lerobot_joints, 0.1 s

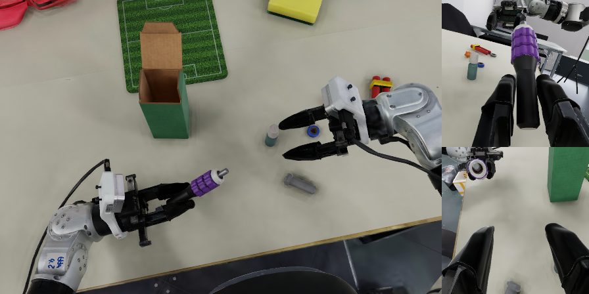R joints -49 -64 29 15 53 18 76, 293 -112 126, 7 93 -35, 97 -14 -18, 46. L joints -29 50 -33 14 -65 -9 -71, 248 56 101, 6 -99 13, -97 -3 24, 16. Camera 103 28 672, 34 -7 -94, -20 -98 0
{"right_j1.pos": -49.5, "right_j2.pos": -64.3, "right_j3.pos": 29.4, "right_j4.pos": 15.1, "right_j5.pos": 53.5, "right_j6.pos": 18.0, "right_j7.pos": 76.0, "right_grip.pos": 56, "left_j1.pos": -29.4, "left_j2.pos": 50.1, "left_j3.pos": -33.2, "left_j4.pos": 13.9, "left_j5.pos": -64.8, "left_j6.pos": -8.9, "left_j7.pos": -71.2, "left_grip.pos": 19}

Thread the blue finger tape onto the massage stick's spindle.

{"right_j1.pos": -54.0, "right_j2.pos": -66.6, "right_j3.pos": 33.3, "right_j4.pos": 21.1, "right_j5.pos": 45.1, "right_j6.pos": 18.4, "right_j7.pos": 77.7, "right_grip.pos": 57, "left_j1.pos": -29.4, "left_j2.pos": 50.1, "left_j3.pos": -33.2, "left_j4.pos": 13.9, "left_j5.pos": -64.8, "left_j6.pos": -8.9, "left_j7.pos": -71.2, "left_grip.pos": 0}
